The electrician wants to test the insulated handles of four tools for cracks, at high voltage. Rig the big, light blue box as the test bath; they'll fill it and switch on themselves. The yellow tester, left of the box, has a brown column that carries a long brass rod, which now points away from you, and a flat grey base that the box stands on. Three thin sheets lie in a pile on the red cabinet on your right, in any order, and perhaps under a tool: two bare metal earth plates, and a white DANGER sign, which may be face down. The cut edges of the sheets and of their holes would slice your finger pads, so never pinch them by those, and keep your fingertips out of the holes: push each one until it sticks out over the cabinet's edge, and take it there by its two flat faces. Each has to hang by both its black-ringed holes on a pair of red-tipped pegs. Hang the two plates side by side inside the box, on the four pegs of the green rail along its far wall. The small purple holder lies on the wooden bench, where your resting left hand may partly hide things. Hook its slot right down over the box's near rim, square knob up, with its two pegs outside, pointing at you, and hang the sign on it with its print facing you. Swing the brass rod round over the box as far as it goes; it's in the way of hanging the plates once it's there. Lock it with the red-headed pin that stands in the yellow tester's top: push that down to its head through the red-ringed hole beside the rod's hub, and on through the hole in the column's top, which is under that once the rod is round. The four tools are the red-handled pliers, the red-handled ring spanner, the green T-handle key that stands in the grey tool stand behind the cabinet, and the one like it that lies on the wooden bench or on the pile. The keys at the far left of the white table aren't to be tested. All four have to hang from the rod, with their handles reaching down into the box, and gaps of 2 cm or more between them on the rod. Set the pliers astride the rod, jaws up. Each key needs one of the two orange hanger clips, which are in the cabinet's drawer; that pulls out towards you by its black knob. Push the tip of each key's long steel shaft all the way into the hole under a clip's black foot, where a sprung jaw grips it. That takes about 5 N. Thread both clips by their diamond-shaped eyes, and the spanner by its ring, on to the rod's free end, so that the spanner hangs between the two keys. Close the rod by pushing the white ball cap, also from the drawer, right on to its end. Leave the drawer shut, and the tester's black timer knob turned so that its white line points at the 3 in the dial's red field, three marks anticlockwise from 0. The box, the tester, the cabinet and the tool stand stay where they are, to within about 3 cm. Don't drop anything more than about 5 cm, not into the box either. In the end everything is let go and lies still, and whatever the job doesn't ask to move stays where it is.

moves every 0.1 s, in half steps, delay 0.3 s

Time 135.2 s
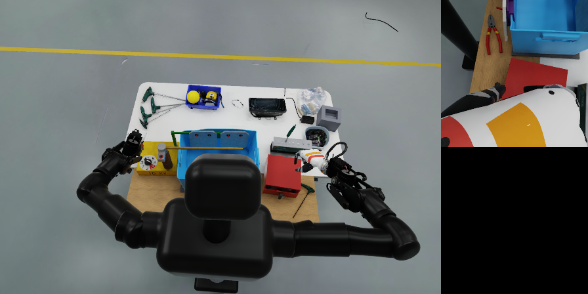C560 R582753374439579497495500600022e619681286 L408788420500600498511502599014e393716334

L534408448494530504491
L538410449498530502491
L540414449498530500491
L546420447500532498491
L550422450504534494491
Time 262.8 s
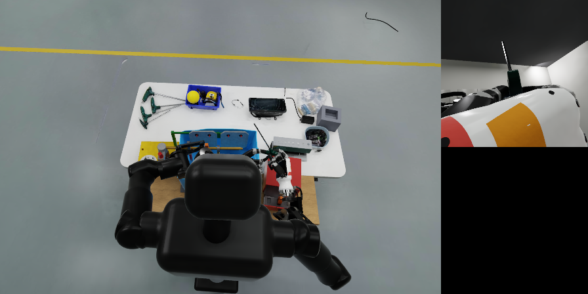C560 R553732379447427543548515586014e596745271 L550737380583460539546588490032e432725354

L504494502500500500475
L504494502500500500483e504486506
L502496500498500500491e502488506
L500496500500500500491
L500498500500500498491
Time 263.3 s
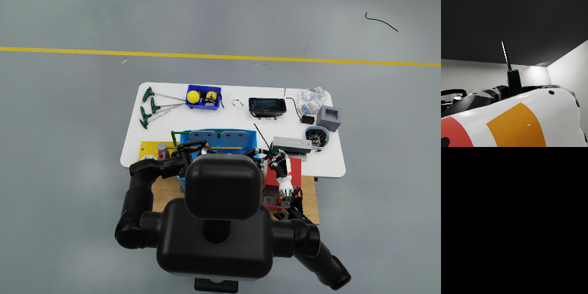C560 R553732379447427543549515586014e596745271 L552736381583461539546588490014e433724354

hold
hold
hold
hold
hold
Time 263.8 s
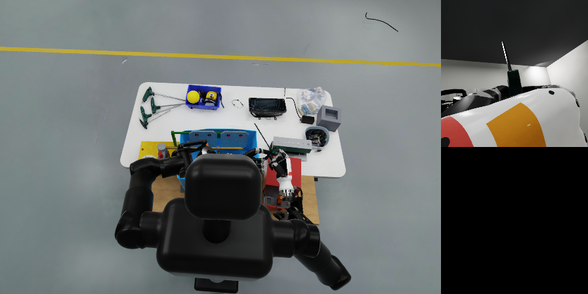C560 R553732379447427543549515586014e596745271 L552736381583461539546588490014e433723355

R500502498500500500518
R504504498500500500518
R504504498500498500518
R508506499500500498512e483508487
R525528488498502496507e478504470
R542552477
R533540484
R525538490495502484500 L493490518515502509491e497466514
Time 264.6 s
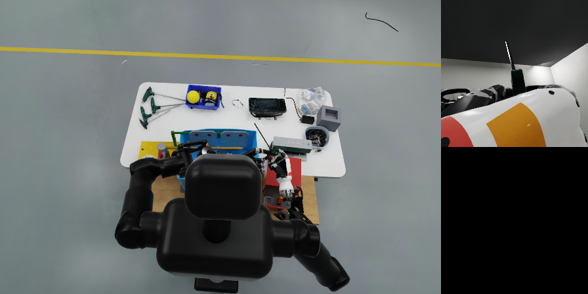C560 R553733378445427541546514587027e595745269 L552735381583460539547588490014e433723355

R527546484496500472500e502488478 L485480535529502516491e494444522
R531556482493498463500e500484474 L478470553537500519491
R533556484491500463500 L478474551537502521491
R531554484493498461500 L478474551535502519491
R529554482493498461500 L480472553535502519491
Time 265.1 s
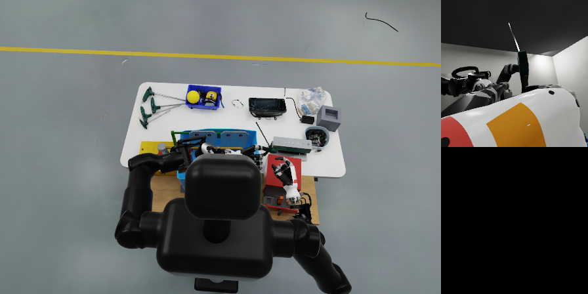C560 R559743373435436541547509588028e595743264 L550733385586462533540592501014e433717357

R529552482493498461500e509480487 L480472553535500519491
R529550484493498459500e505484486 L480470555535500519491
R531552484493500461500 L482478555535502519491
R531552484493498461500 L482482555537502519491
R531550484493498461500 L482492553535500519491
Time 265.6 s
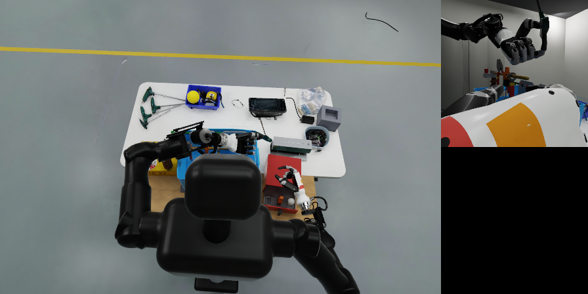C560 R564757368416465541544498590028e599737261 L545728397593470520524593529014e433703360

R531548484495498462500 L484500549535500517491
R529550482493498461500e507484492 L487512547535500517491
R529550482493498459500e505486490 L487518547535500517491
R529548484495498462500 L489524547535500517491
R529546484495496462500 L489526547533500516491
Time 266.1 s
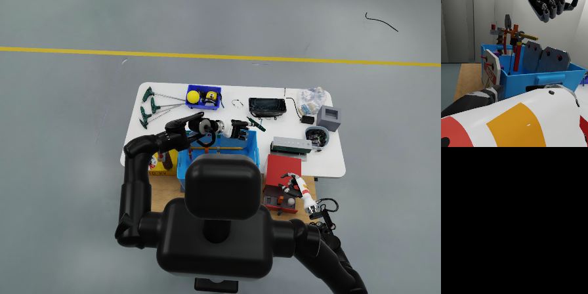C560 R569770364408499538538488592028e602732260 L540728411598481511509581558014e435696361

R529548484493498461500 L489532547533500516491
R527546484495498462500 L489536547533498516491
R517526489498498478500 L494524526519498509491
R517522491497500482500 L497522518516500507491
R519528491496500478500 L492524525519500509491
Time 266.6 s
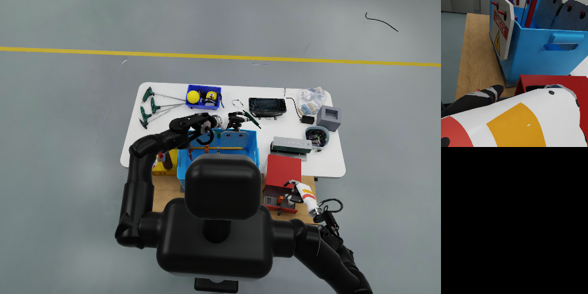C560 R575783359412534534529482594028e604728259 L536735424600494507498559581014e440696361

R517524491497498480500 L492526527517498509491
R512514495499498484500 L497518518512500505491
R514514495499500486500 L500510506
R512514495499500486500
R512514495499500488500
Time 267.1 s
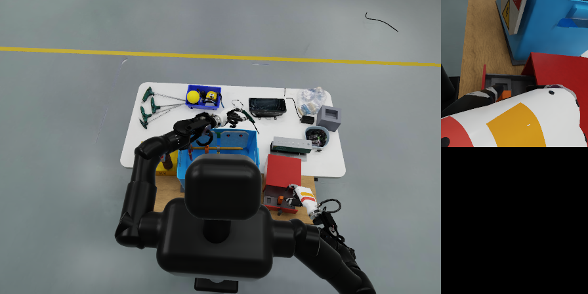C560 R577790357419550530523480595028e605726259 L535741430600501507493545589014e443698361

R510510497499500490500
R512510497499502490500
R510508499501500492500
R510508497501500492500
R510508499501500492500
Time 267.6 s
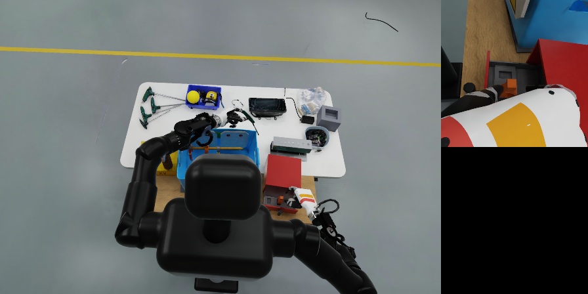C560 R579794355425559528519479596028e606726259 L535742430600501507493544590014e444699361

R508502501
R508498503
R508498503
R508498503
R508498503
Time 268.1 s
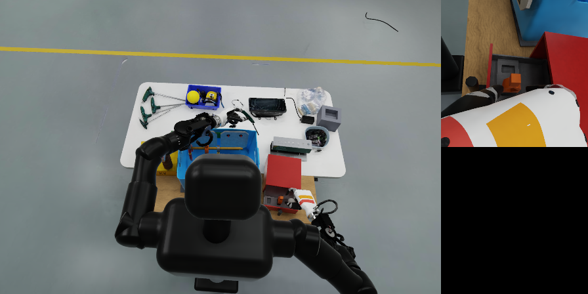C560 R580796354427563527517479596028e606726259 L534742431600501507493544590014e444699361

R506498502
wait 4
R490510503
R479520509
R473522510
R473522510500502500500
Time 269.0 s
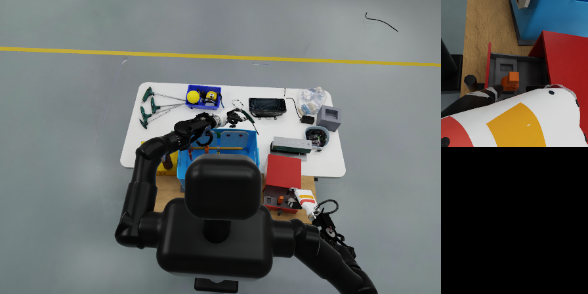C560 R580796355428564528518478596028e605726259 L534742431600501507493544590014e444699361

R481514507500502500483
R490504505500500502483
R496504504500500500478
R494506502500500500485
R494506500500500500491
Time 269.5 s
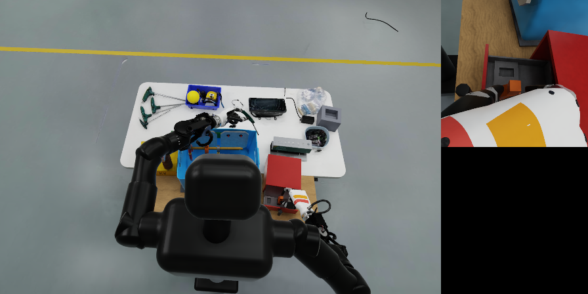C560 R576800356428564528518479596022e603731260 L534742431600501507493544590014e444699361

R496504498500500502491
R496504498498500502492
R496504498
R496476498
R496450498
